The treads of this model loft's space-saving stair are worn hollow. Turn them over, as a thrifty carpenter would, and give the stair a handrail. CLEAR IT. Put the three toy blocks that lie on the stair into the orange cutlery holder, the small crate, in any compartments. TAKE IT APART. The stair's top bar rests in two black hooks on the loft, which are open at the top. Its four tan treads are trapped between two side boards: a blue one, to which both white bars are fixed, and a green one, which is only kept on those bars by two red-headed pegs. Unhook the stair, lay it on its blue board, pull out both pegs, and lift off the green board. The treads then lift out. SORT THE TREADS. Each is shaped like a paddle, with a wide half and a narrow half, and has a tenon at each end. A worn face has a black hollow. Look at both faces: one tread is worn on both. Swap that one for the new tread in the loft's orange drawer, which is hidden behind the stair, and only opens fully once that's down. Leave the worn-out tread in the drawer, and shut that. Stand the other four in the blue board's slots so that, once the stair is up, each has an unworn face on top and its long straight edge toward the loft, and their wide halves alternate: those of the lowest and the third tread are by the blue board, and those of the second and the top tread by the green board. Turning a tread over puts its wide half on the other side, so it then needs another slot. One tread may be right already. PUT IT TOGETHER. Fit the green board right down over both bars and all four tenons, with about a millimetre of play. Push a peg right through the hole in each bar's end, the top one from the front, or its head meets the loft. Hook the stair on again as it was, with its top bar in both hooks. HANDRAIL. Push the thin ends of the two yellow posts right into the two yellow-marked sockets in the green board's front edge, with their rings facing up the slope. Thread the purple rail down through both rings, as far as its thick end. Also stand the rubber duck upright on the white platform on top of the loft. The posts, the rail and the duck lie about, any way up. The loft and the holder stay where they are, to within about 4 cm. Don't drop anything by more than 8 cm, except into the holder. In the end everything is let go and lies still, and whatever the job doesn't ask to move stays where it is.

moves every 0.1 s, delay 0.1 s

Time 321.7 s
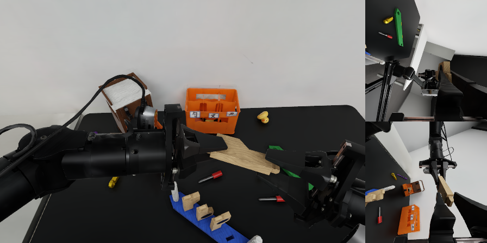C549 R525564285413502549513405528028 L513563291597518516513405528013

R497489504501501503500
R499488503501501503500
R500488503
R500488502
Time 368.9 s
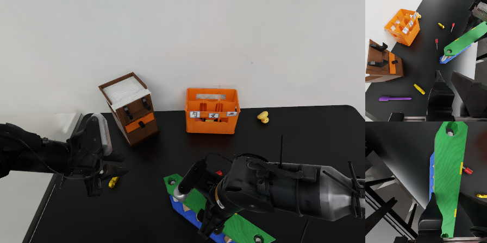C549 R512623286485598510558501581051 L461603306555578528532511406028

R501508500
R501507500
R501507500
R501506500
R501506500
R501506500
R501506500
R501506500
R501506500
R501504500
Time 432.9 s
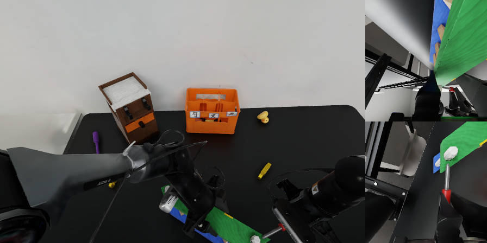C549 R555629279478597490460500592016 L517630281548583471554498584052

R503495513506502501500 L497505497495495503500
R503495513506502501500 L496505496495495503500
R502495511505501501500 L496504496495495503500
R501495509505501501500 L496504497495495503500
R501495509505501501500 L497505497495495503500
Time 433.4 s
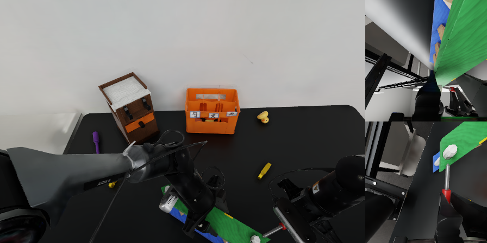C549 R555629280478597491460500592016 L517630281548583471554498584052

R501495509504502501500 L497505496495495503500
R501495509504501501500 L496504496495495503500
R501495509504501501500 L496504497495495503500
R501495509505501501500 L496505496495495503500
R501495510505502501500 L497505496495495503500
R501495509505502501500 L497505496495495503500
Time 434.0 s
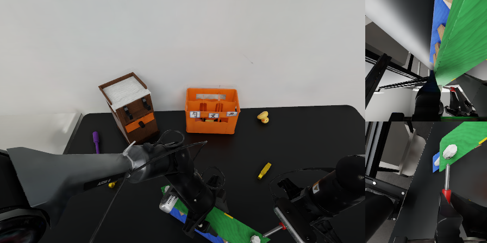C549 R555629280478597491460500592016 L517630281548583471554498584052

R501495509504502501500 L496505497495495503500
R501495509504502501500 L496505497495495503500
R500495508504502501500 L497504496495495503500
R500495509504501501500 L497504496495495503500
R498494508505502501500 L496505496495495503500
R497494507505502501500 L496505497495495503500
R495494507505502501500 L497504497495495503500
R494494506504501501500 L497504496495495503500
R493494506504501500500 L496505496495495503500
R493494506504501501500 L496505497495495503500
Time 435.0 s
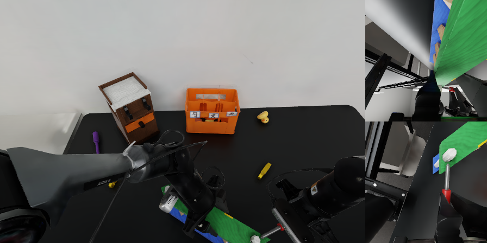C549 R554629279478597491460500592016 L517630281548583471554498584052

R493494506505502501500 L496505497495495503500
R494494507505501501500 L497505496495495503500
R494494507505502501500 L497505496495495503500
R496495508505501500500 L496504497495495503500
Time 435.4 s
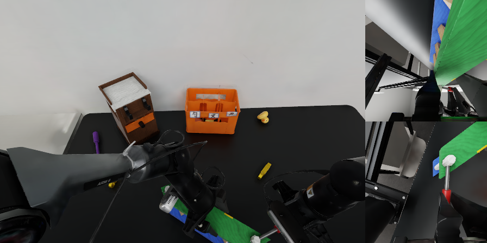C549 R552629278478597491460500592016 L517630281548583471554498584052

R497495508505501500500 L496504497495495503500
R499494509505501501500 L496505496495495503500
R500494509505501501500 L497505496495495503500
R501494509505500501500 L497504496495495503500
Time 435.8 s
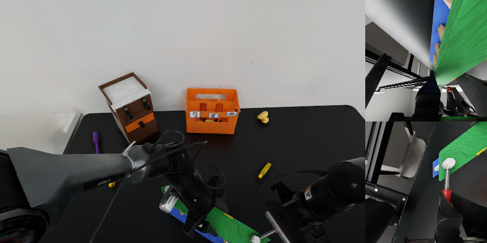C549 R551629278478597491461500592016 L517630281548583471554498584052

R500495509505500501500 L496504497495495503500
R500495509505500501500 L496505497495495503500
R500494509505501501500 L497505497495495503500
R500494509505501501500 L497504496495495503500
R500495509505501501500 L496504496495495503500
R501495509505500501500 L496505497495495503500
R501494509505500501500 L496505497495495504500
R500494509504501500500 L497504496495495503500
R500495509504501500500 L497504497495495503500
R500494509505501501500 L496505497495496503500
R499494509505501501500 L496504497495495503500
R497495508505500501500 L497504496495495503500
R495495507505500501500 L497505496495495503500
R494495506505501501500 L496505497495495503500
R493495506504501501500 L496505496495495503500
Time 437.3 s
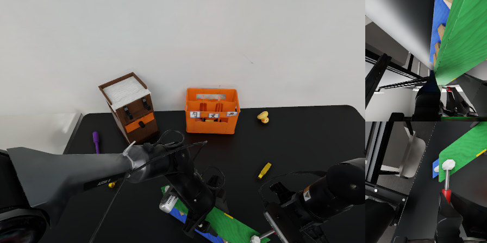C549 R550629277478597491460500592016 L517630281548583471554498584052

R493495506504501501500 L497504497495495503500
R492495506504501501500 L496505497495495503500
R492494506504501501500 L496505497495495503500
R493494506504501501500 L497504497495495503500
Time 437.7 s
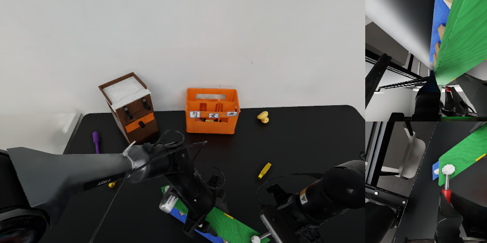C549 R548629276478597491461500592016 L517630281548583471554498584052

R494494507504501501500 L497504496495495503500
R495494507505501501500 L497505497495495503500
R496494508505500501500 L497505497495495503500
R497494509504500501500 L497504497495495503500
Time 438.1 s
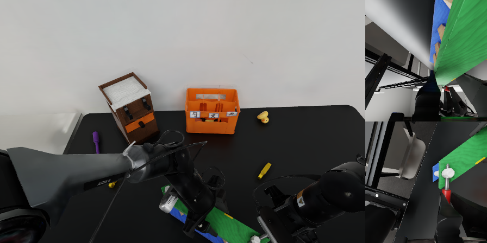C549 R546629276478597491461500592016 L517630281548583471554498584052

R499494509504500501500 L497504497495495503500
R499494509504500501500 L497505497495495503500
R499494510504501501500 L496505497495495503500
R498495510505501501500 L496504497495495504500
R498494510505500501500 L497504497495495503500
R499494510505500501500 L497504497495495503500
R499494509504500501500 L497504497495495503500
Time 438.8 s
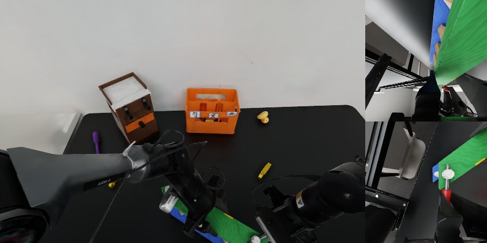C549 R546629276478597491461500592016 L517630281548583471554498584052

R499495509504500501500 L497504497495495503500
R499494509504500501500 L497505497495495503500
R499494510504501501500 L497505497495495503500
R499494509504501501500 L497504497495495503500
R499494510505501501515 L497504497495495503490
R499494510505500501515 L497504497495495503490
R499495510504500501509 L497505497495495503490
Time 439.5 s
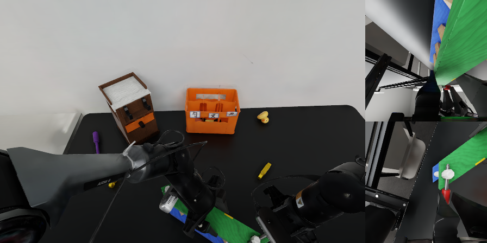C549 R546629276478597491461500592025 L517630281548583471554498584051

R499495509504500501500 L497505497495495503490
R499495509504500501500 L497504497495496503490
R499495509504500501500 L497504497495496503490
R500495509504500501500 L497504497495496503490
R500495508504500501500 L497504496495496503490
R500495508504500501500 L497504496495496503490
R499495508504500501500 L497504496496496503490
R499495508504500501500 L497501496496496503490
R499495508504500501500 L497499497496496503490
R501492509504501501500 L497495497496496503490
R501489509504501501500 L497491497496496503490
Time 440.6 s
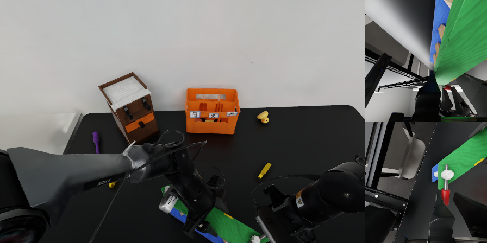C549 R546628276478597492461499592029 L517630281548583471554499584051

R503479508504500501500 L497485497496497502490
R506471508503500500500 L498480498497498501490
R513473509503500496500 L499472498
R519480510504500492500 L500465499
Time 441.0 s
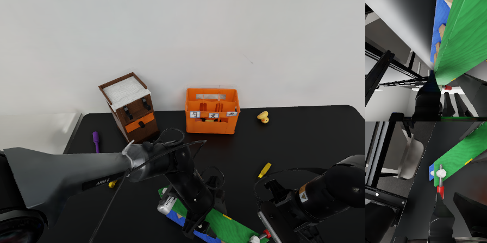C549 R546623278477597494460497592029 L516629280545583468552504585051

R527494514507498486500 L500462502502501498490
R533505518509497482500 L500463504503502497490
R536510521511496480500 L495471507507507496490
R536512523511495479500 L492478511510510495490
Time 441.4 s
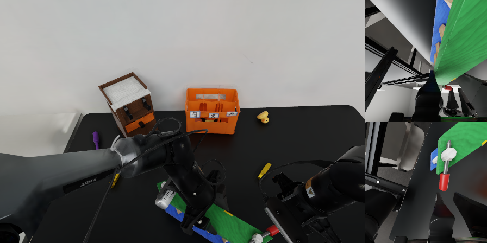C549 R553622281491600499458497591029 L515621280545584469554502584051

R534512524512494479500 L488483515513514494490
R533511526513492479500 L487486518515517493490
R529509528514491481500 L486486519516519493490
R526506530515490482500 L486486519517519493490
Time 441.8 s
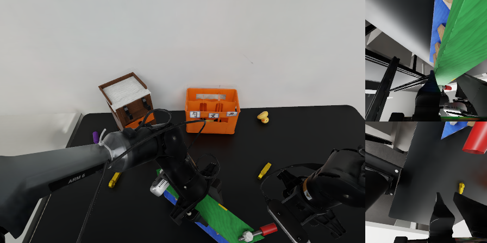C549 R564626288514598510451499587029 L511619284544585472566490574051

R519506533514490482500 L485486518517519493490
R513507535514490482500 L485486518518519493490
R503511539513491482500 L485487517517519494490
R494514541513493482500 L484488515517519495490
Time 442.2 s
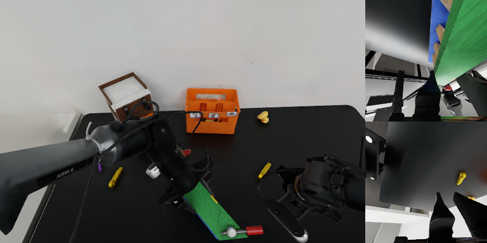C549 R570629297533591525441499581029 L506618290544587476579475556051

R492510532511495488500 L488490510512513496490
R486511532512495490500 L489490509511512496490
R482514532512494491500 L489490510511512496490
R480515532512494491500 L489490510512513497490
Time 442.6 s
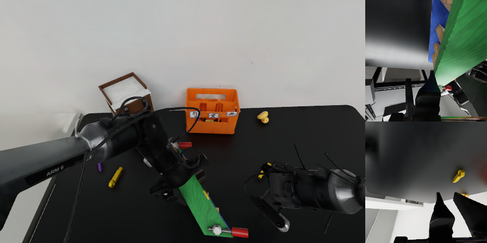C549 R567635307545582536436501577029 L502618294544588480586466539051

R477517531512493492500 L488490511513513497490
R475519530513492493500 L487489511513514497490
R478517526512492494500 L488489510512513497490
R481513522510493496500 L486489511514515497490
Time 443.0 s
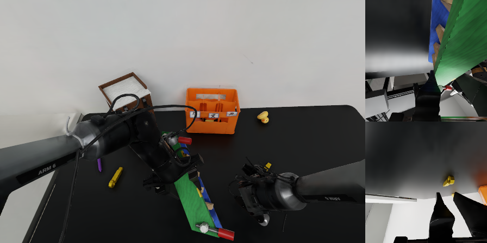C549 R560643314549573548430500571029 L498618296542589482590461521051

R484510519509494497500 L484489512515517497490
R489503514507496498500 L482490513516519498490
R494498510505498499500 L481490514517520498490
R497494507504499500500 L481489514517520498490
